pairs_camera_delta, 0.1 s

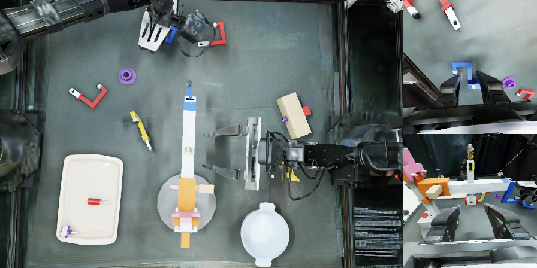R 15 36 563, -99 -4 11, 5 -100 9, 57. L -107 -259 695, -1 9 100, -35 93 -9, 36. Camera 699, 5 -7 -100

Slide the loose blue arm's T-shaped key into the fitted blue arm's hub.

R: grip=+1 | L: position x=+3 y=+1 z=+3 rotation rx=+0.3 ry=+0.6 rz=+0.3 grip=+1
